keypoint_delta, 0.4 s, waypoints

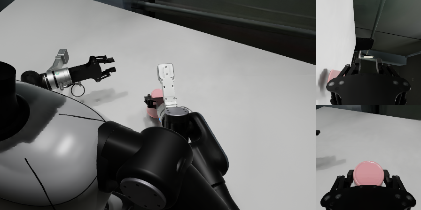R 1 770 591, -16 57 80, 99 10 13, 55. L -157 726 692, 93 3 37, -4 -98 18, 30. Camera 869, 0 81 59, 100 0 0

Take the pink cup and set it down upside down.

R496515502517510496495497498 L500500500500496501500504500
